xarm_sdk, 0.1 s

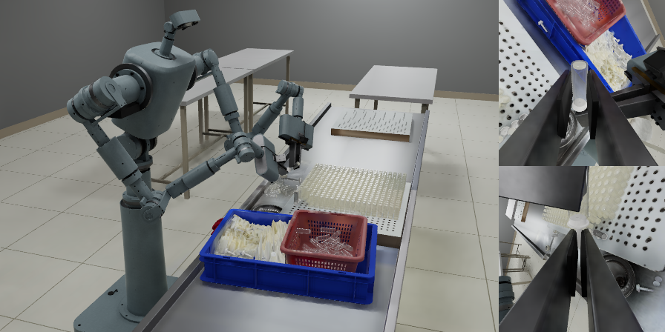R 471 76 204, 28 75 -60, 36 -66 -66, 3. L 513 77 236, 15 -66 -74, -57 -67 48, 14. Camera 973 -1678 889, -32 88 -34, 94 34 0
right.set_servo_cartesian([471.4, 75.7, 204.2, -132.5, -27.1, 2.0])
right.set_gripper_position(32)
left.set_servo_cartesian([513.3, 77.2, 235.9, 146.9, -28.1, -23.3])
left.set_gripper_position(136)

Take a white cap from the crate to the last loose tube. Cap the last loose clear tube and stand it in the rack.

right.set_servo_cartesian([474.1, 74.6, 206.8, -132.2, -27.0, 1.3])
right.set_gripper_position(0)
left.set_servo_cartesian([510.9, 76.9, 233.9, 146.9, -27.7, -23.8])
left.set_gripper_position(0)
